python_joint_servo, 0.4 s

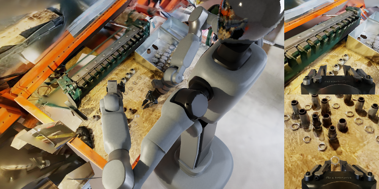R joints -4 70 -88 109 87 -21 41, 297 123 27, 29 49 -82, 86 -50 0, 21. L joints 110 -9 -47 -124 -62 19 11, 428 190 240, 57 -59 -58, -72 -69 0, 40. Camera -148 619 1277, 35 -38 -86, -74 -67 0
right.servo_j([-0.067, 1.226, -1.542, 1.895, 1.510, -0.362, 0.723])
right.gripper.move(0.021)
left.servo_j([1.915, -0.162, -0.823, -2.161, -1.090, 0.335, 0.200])
left.gripper.move(0.040)

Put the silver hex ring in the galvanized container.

right.servo_j([0.061, 1.069, -1.444, 2.083, 1.663, -0.424, 0.792])
right.gripper.move(0.000)
